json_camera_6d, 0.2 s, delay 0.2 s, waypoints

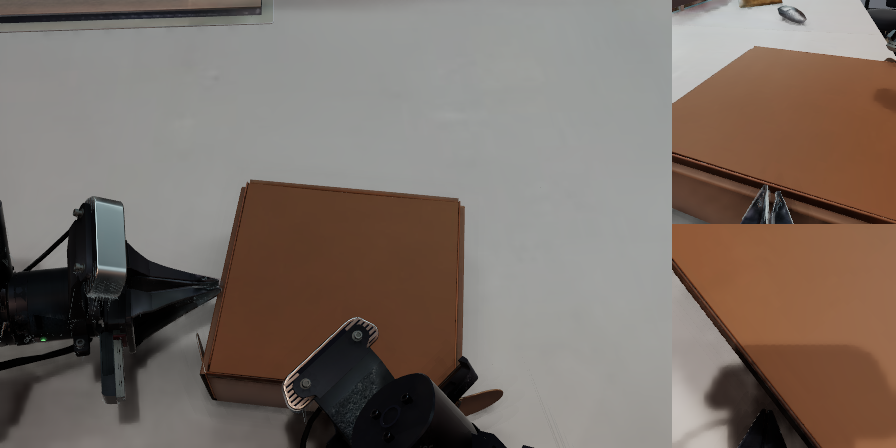R 5 159 573, -47 -4 88, 72 -59 36, 0. L -110 54 595, 96 -9 25, 21 83 -52, 0. Camera 600, 0 -53 -85
{"right": {"position": [0.005, 0.159, 0.573], "rotation": [-0.511, -0.803, -0.306, 0.722, -0.594, 0.355], "gripper": 0.000}, "left": {"position": [-0.110, 0.054, 0.595], "rotation": [0.162, -0.555, -0.816, 0.212, 0.827, -0.521], "gripper": 0.000}}

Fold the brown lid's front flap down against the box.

{"right": {"position": [0.023, 0.158, 0.529], "rotation": [-0.496, -0.809, -0.315, 0.723, -0.586, 0.366], "gripper": 0.000}, "left": {"position": [-0.118, 0.038, 0.570], "rotation": [0.171, -0.566, -0.806, 0.219, 0.820, -0.529], "gripper": 0.000}}
